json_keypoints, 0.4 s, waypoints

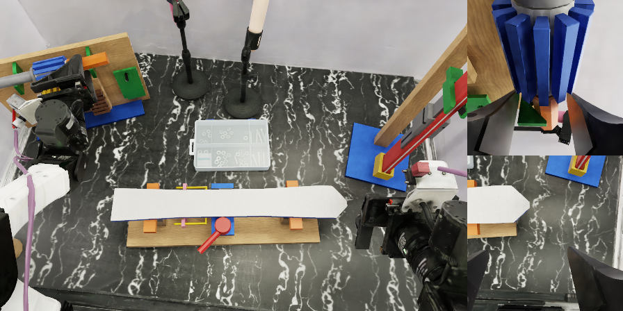R 239 -298 286, 76 7 -65, 9 -100 0, 85. L 525 340 250, 92 40 -1, 1 0 100, 51. Camera 57 -41 893, 41 3 -91, 10 -100 1
{"right": {"points": [147.5, -306.4, 363.7, 233.9, -246.0, 286.1, 243.5, -350.4, 286.3]}, "left": {"points": [414.7, 292.2, 250.3, 525.1, 339.7, 285.1, 524.7, 339.6, 214.1]}}

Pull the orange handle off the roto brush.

{"right": {"points": [147.3, -306.4, 363.6, 234.0, -245.8, 286.2, 243.4, -350.6, 286.3]}, "left": {"points": [415.6, 292.6, 249.0, 526.1, 340.2, 284.0, 525.7, 339.7, 212.1]}}
